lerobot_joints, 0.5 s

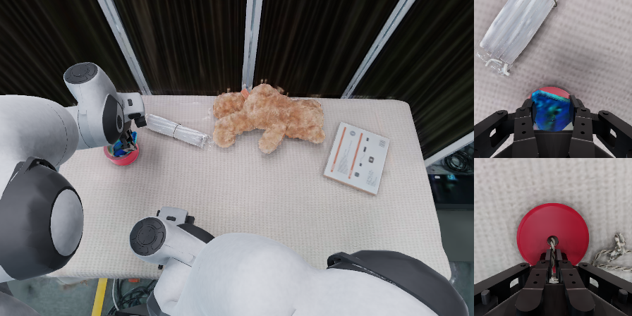R joints 40 22 17 -138 -19 159 31, 245 174 33, 0 0 -100, -5 -100 0, 5. L joints 7 24 7 -124 -5 148 36, 549 381 70, 0 0 -100, -90 -43 0, 39. Camera 192 6 911, 38 4 -93, 13 -99 1
{"right_j1.pos": 40.0, "right_j2.pos": 22.3, "right_j3.pos": 17.5, "right_j4.pos": -138.2, "right_j5.pos": -18.7, "right_j6.pos": 158.9, "right_j7.pos": 31.3, "right_grip.pos": 6, "left_j1.pos": 6.5, "left_j2.pos": 24.2, "left_j3.pos": 6.8, "left_j4.pos": -123.9, "left_j5.pos": -5.1, "left_j6.pos": 147.7, "left_j7.pos": 36.2, "left_grip.pos": 46}

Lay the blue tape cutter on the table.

{"right_j1.pos": 36.9, "right_j2.pos": 17.4, "right_j3.pos": 20.9, "right_j4.pos": -140.1, "right_j5.pos": -14.7, "right_j6.pos": 155.5, "right_j7.pos": 28.9, "right_grip.pos": 0, "left_j1.pos": 6.1, "left_j2.pos": 20.4, "left_j3.pos": 7.4, "left_j4.pos": -124.0, "left_j5.pos": -4.0, "left_j6.pos": 143.8, "left_j7.pos": 35.5, "left_grip.pos": 0}
